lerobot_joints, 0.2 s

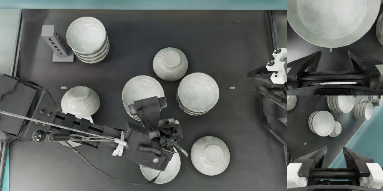R joints 23 -47 41 -29 70 -30, 12 -236 276, 28 57 -77, 46 62 63, 37. L joints -16 41 -20 25 85 -126, -51 -9 49, 47 12 -87, 24 -97 0, 63. Camera -162 -4 799, 26 1 -96, 1 -100 -1
{"right_j1.pos": 22.9, "right_j2.pos": -46.8, "right_j3.pos": 41.1, "right_j4.pos": -29.4, "right_j5.pos": 69.6, "right_j6.pos": -29.6, "right_grip.pos": 57, "left_j1.pos": -16.1, "left_j2.pos": 41.5, "left_j3.pos": -19.8, "left_j4.pos": 25.1, "left_j5.pos": 85.0, "left_j6.pos": -126.1, "left_grip.pos": 98}

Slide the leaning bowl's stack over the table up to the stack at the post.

{"right_j1.pos": 22.8, "right_j2.pos": -45.7, "right_j3.pos": 40.7, "right_j4.pos": -29.5, "right_j5.pos": 69.9, "right_j6.pos": -29.7, "right_grip.pos": 58, "left_j1.pos": -16.3, "left_j2.pos": 42.4, "left_j3.pos": -20.6, "left_j4.pos": 25.8, "left_j5.pos": 85.3, "left_j6.pos": -126.4, "left_grip.pos": 100}
